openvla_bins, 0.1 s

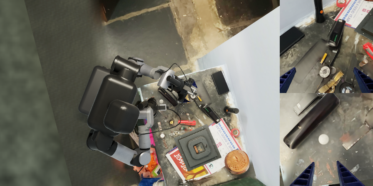R 112 82 1925, 39 -16 90, 8 99 14, 40. L 352 9 1843, 71 37 59, -47 89 1, 103. Camera 2012, -2 -1 -100

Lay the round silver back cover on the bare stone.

done
